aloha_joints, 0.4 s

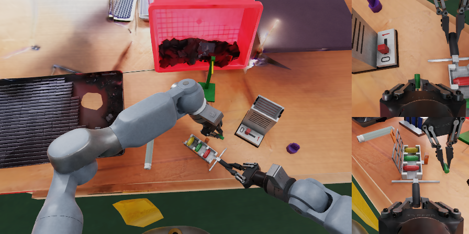R joints -68 6 -7 118 52 -8 -6, 360 -217 12, 48 53 -70, 74 -67 1, 17. L joints -8 -86 53 -60 -3 5 65, 482 -200 17, -12 -46 -88, -73 64 -24, 12. Camera 155 0 901, 43 -3 -90, -5 -100 1
[-0.144, -1.495, 0.933, -1.053, -0.061, 0.096, 1.131, 0.11, -1.184, 0.107, -0.115, 2.061, 0.912, -0.142, -0.103, 0.16]

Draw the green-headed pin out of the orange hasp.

[-0.137, -1.499, 0.928, -1.027, -0.066, 0.079, 1.127, 0.00, -1.184, 0.107, -0.115, 2.061, 0.912, -0.142, -0.103, 0.00]
